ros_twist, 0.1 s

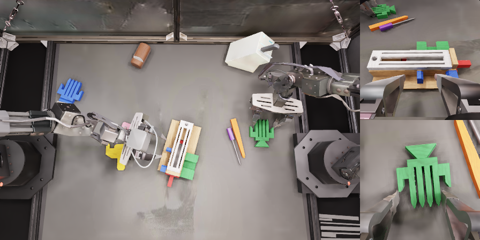R 125 -292 14, -33 5 -94, 15 99 0, 63. L 46 45 63, -23 -79 -57, -96 28 -1, 45. Camera -3 0 769, 18 -2 -98, 0 -100 2

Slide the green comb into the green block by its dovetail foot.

right_twist: {linear: {x: 0.003, y: 0.003, z: 0.001}, angular: {x: 0.02, y: -0.01, z: 0.03}}
right_gripper: {position: 0.063}
left_twist: {linear: {x: -0.012, y: -0.025, z: -0.047}, angular: {x: -0.02, y: 0.03, z: -0.03}}
left_gripper: {position: 0.046}
